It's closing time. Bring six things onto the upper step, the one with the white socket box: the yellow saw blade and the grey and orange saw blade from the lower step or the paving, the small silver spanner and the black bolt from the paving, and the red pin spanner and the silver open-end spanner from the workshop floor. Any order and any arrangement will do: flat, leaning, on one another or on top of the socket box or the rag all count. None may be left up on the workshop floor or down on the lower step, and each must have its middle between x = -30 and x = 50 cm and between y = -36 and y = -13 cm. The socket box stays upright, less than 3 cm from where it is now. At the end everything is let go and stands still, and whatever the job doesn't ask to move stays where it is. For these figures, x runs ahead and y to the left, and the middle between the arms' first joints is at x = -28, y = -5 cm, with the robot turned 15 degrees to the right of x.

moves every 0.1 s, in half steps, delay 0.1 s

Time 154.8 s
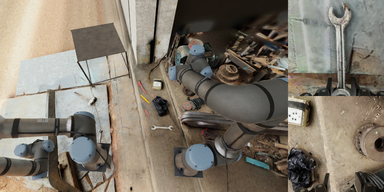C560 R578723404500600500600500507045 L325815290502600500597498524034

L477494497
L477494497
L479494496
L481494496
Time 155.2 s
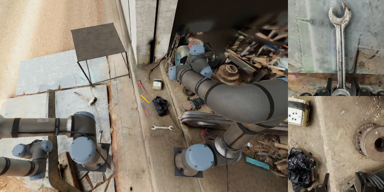C560 R578723404500600500600500507045 L323814289502600500597498524034

L483494496
L486494498
L486494498
L488496497
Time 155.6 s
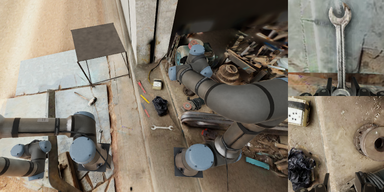C560 R578723404500600500600500507045 L321814289502600500597498524034

L488496497
L488496497
L488494497
L488494497
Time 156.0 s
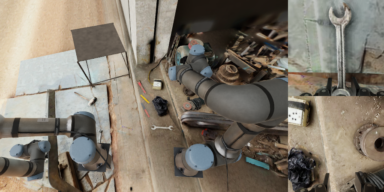C560 R578723404500600500600500507045 L320814289502600500597498524034

L488494497
L488494497
L490494497
L490494497
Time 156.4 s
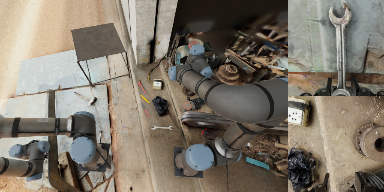C560 R578723404500600500600500507045 L319814289502600500597498524034

L490496499
L490496499
L492496499
L492496499
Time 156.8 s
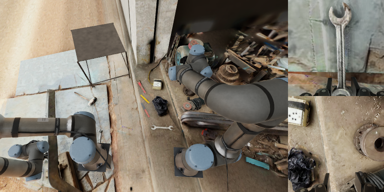C560 R578723404500600500600500507045 L318814288502600500597498524034

L494496499
L494496499
L496496500
L498496500
